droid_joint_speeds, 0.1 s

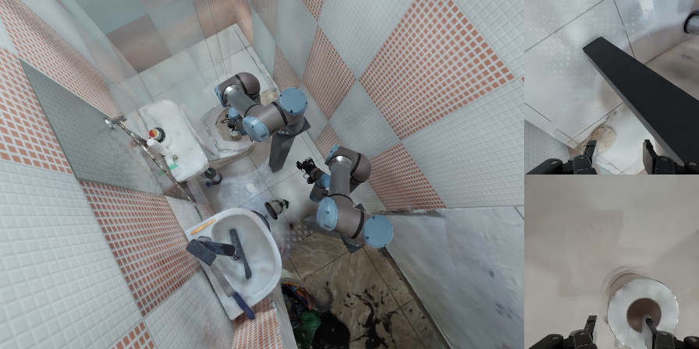R joints 2 39 60 -189 -90 -327, 151 -650 370, 0 0 -100, 87 -50 0, 50. L joints -52 42 71 -228 -55 -8, -100 -153 494, 7 -68 -73, 80 -40 45, 50. Camera 332 32 2267, -8 -14 -99, -86 51 0

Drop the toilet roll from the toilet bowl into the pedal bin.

[0.00, 0.09, -0.16, 0.06, 0.00, 0.00, 0.44, 0.00, 0.00, 0.00, 0.00, 0.00, 0.00, 0.43]
